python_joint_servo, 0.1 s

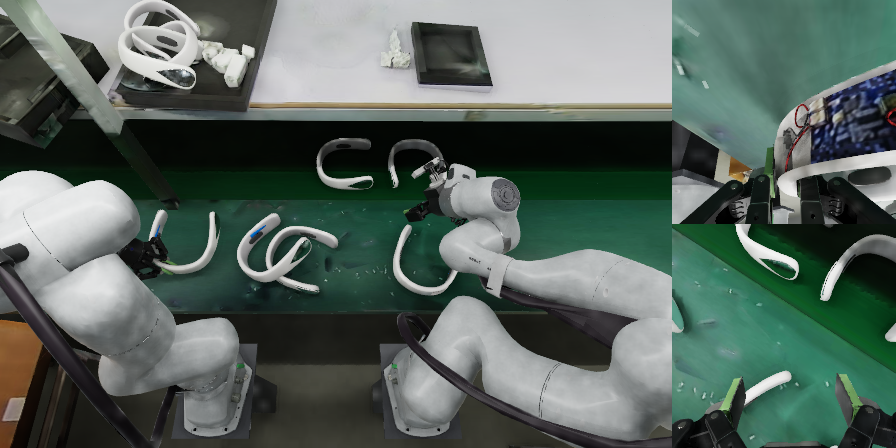R joints -125 47 98 -161 -59 159 -11, 440 -285 180, 43 32 -85, 61 -80 1, 88. L joints 14 8 28 -147 -29 126 -6, 287 453 62, -6 -49 -87, 96 -27 9, 20. Camera -102 -48 1116, 46 0 -89, 0 -100 0
right.servo_j([-2.174, 0.815, 1.714, -2.810, -1.022, 2.779, -0.196])
right.gripper.move(0.088)
left.servo_j([0.247, 0.148, 0.485, -2.567, -0.511, 2.204, -0.101])
left.gripper.move(0.020)

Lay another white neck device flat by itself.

left.servo_j([0.264, 0.203, 0.479, -2.542, -0.569, 2.211, -0.050])
left.gripper.move(0.000)
